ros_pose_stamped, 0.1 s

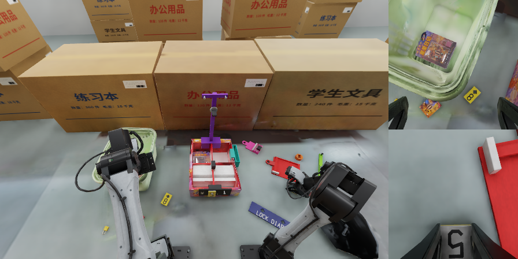R 274 -399 14, 29 41 -86, 81 -58 -1, 33. L 251 297 269, 45 17 -88, 34 -94 -2, 94. Camera -71 69 822, 68 1 -73, -1 -100 -2
right_pose: {position: {x: 0.2744, y: -0.3995, z: 0.0142}, orientation: {x: -0.859, y: -0.440, z: -0.231, w: 0.122}}
right_gripper: {position: 0.0329}
left_pose: {position: {x: 0.2514, y: 0.2968, z: 0.2688}, orientation: {x: -0.955, y: -0.163, z: -0.244, w: 0.050}}
left_gripper: {position: 0.0942}

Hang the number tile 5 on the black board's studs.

right_pose: {position: {x: 0.2710, y: -0.3955, z: 0.0295}, orientation: {x: -0.860, y: -0.438, z: -0.228, w: 0.133}}
right_gripper: {position: 0.0221}
left_pose: {position: {x: 0.2540, y: 0.2689, z: 0.2676}, orientation: {x: -0.943, y: -0.119, z: -0.301, w: 0.077}}
left_gripper: {position: 0.0835}
